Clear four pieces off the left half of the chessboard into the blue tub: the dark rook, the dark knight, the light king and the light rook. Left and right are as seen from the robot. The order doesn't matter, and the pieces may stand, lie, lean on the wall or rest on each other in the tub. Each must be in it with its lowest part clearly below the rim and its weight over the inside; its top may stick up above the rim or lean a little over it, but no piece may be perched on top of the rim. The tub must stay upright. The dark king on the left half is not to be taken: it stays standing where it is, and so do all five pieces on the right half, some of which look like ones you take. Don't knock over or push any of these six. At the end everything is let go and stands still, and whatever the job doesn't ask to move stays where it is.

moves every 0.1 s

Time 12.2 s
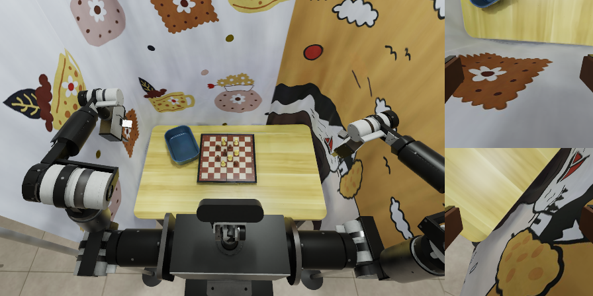C558 R615706379502596529576480562074e622610277 L395706403502596529499529404074e410611303

L504504504499501500500e500501506
L515517517497503501500e499504524
L530535531495505502500e499509546
L548553540493507501500e499517564
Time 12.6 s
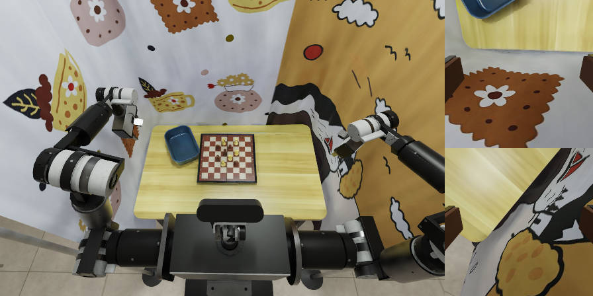C558 R615706379502596529576480562074e622610277 L405716412502597523493524403074e410615316

L566570542492509499500e499527577
L581583536491510496500e499538583
L595591525490509492500e500550585
L603591512489507488500e500559580
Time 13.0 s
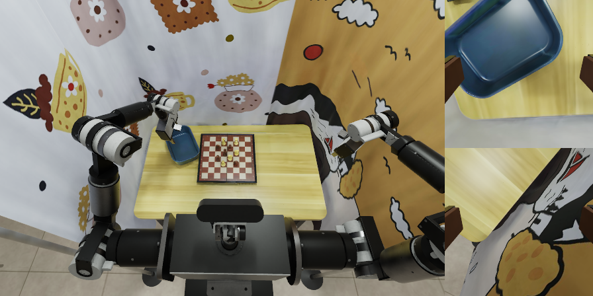C558 R615706379502596529576480562074e622610277 L437747425510599512482514402074e411628346

L604584499489505485500e500564571
L596571489490503485500e500564558
L582554484491501486500e501558544
L562538485492499489500e501546531
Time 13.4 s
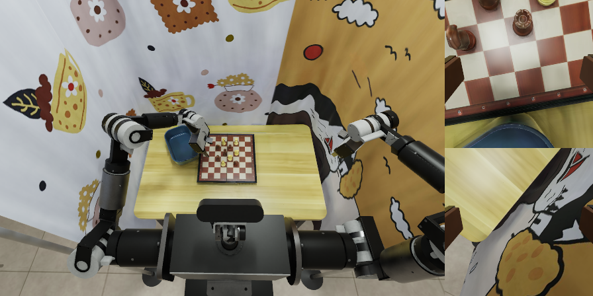C558 R615706379502596529576480562074e622610277 L481778421533594496480502402074e412655372

L534521491495499493500e501528517
L513508496498499497500e500511506
L502501499
hold
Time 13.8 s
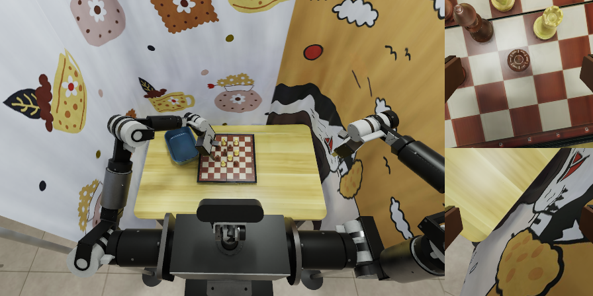C558 R615706379502596529576480562074e622610277 L487781419537593493481500402074e412661376

hold
hold
L502506500500500500463
L503512500500500500463
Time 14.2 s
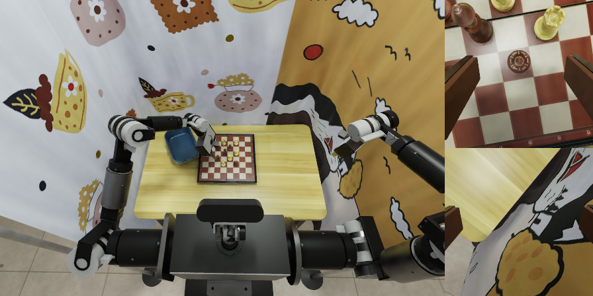C558 R615706379502596529576480562074e622610277 L488783419537593493481500402048e412662376

L504514499500500500484
L504514499500500500495
L502509500e494512507
L503509500e492513508
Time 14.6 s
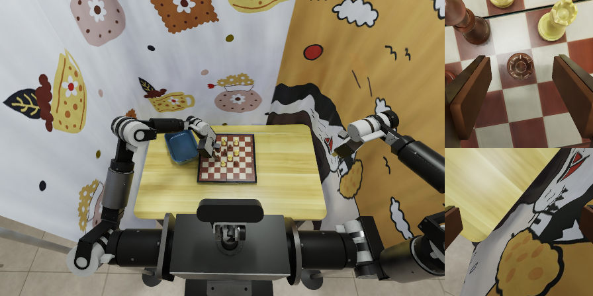C558 R615706379502596529576480562074e622610277 L489788419537593493481500402038e412667378

L504512499
L504514499
L504514499
L503509499
